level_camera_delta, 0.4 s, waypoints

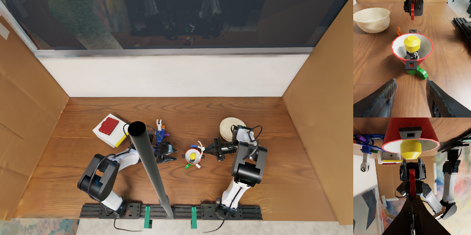R 129 838 350, -95 32 1, -1 0 -100, 6. L -24 896 352, 91 43 -1, -1 0 -100, 36. Camera 1017, -1 83 55, 100 1 0

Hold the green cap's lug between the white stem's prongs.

R500501500499500501494 L526498511504503499499
